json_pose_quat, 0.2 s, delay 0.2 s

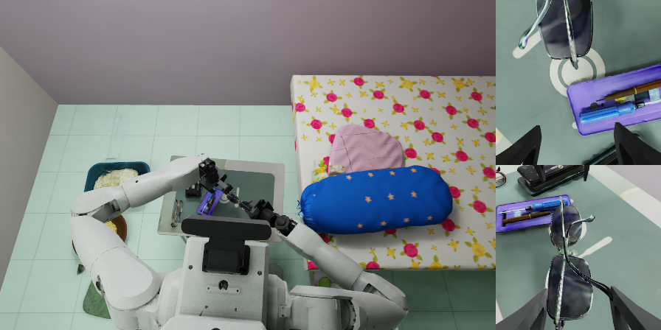R 386 -47 84, 48 68 -55, 82 -58 0, 52. L 473 113 84, -10 -16 -98, -81 59 -1, 60. Camera 34 -45 1362, 40 2 -92, 7 -100 1
{"right": {"position": [0.386, -0.047, 0.084], "rotation": [0.218, -0.781, -0.405, -0.422], "gripper": 0.052}, "left": {"position": [0.473, 0.113, 0.084], "rotation": [0.083, 0.448, -0.889, 0.050], "gripper": 0.060}}

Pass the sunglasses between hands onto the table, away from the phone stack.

{"right": {"position": [0.335, -0.050, 0.049], "rotation": [0.215, -0.782, -0.369, -0.453], "gripper": 0.045}, "left": {"position": [0.455, 0.157, 0.081], "rotation": [0.083, 0.350, -0.932, 0.040]}}
